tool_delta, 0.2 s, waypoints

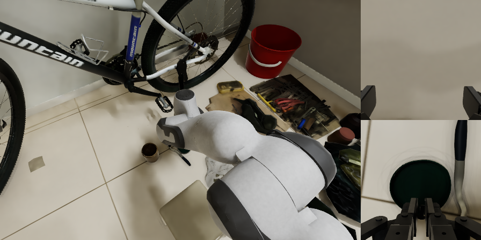R 18 825 464, 1 100 0, -73 0 -69, 8. L -390 601 -76, 0 100 -1, 48 -1 -88, 85. Camera 903, 0 82 58, 100 0 0

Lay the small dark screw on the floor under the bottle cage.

R483531473500494497492
